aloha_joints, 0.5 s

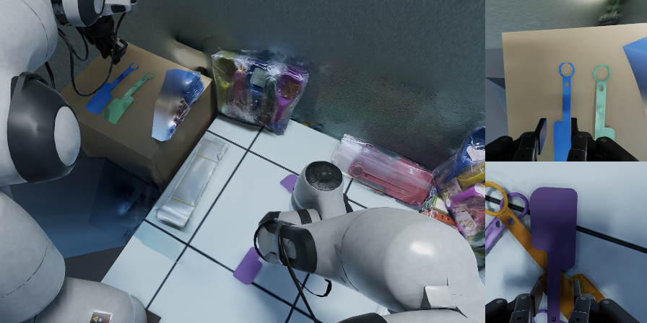R joints 15 12 12 -146 -5 158 107, 402 -50 24, -1 -1 -100, -97 -25 1, 39. L joints 17 14 13 -104 3 124 32, 559 588 250, 5 13 -99, -8 -99 -14, 32. Camera 84 -38 954, 43 20 -88, 43 -90 0
[0.298, 0.237, 0.219, -1.824, 0.060, 2.159, 0.555, 0.36, 0.257, 0.216, 0.205, -2.547, -0.094, 2.756, 1.864, 0.43]

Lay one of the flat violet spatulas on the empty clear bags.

[0.298, 0.237, 0.219, -1.824, 0.060, 2.159, 0.555, 0.36, 0.266, 0.292, 0.184, -2.518, -0.122, 2.808, 1.886, 0.43]
